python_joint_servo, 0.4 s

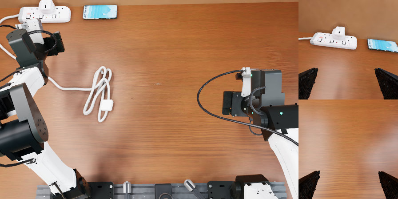R joints 4 63 49 -48 3 4, 268 -245 164, 49 -4 -87, -4 -100 2, 88. L joints 19 115 67 20 12 5, 529 401 133, 88 10 -46, 12 -99 2, 88. Camera 20 20 873, 33 2 -94, -1 -100 -2
right.servo_j([0.064, 1.103, 0.858, -0.830, 0.060, 0.074])
right.gripper.move(0.088)
left.servo_j([0.325, 2.004, 1.164, 0.345, 0.208, 0.080])
left.gripper.move(0.088)

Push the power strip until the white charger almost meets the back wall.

left.servo_j([0.321, 1.977, 1.153, 0.347, 0.189, 0.082])
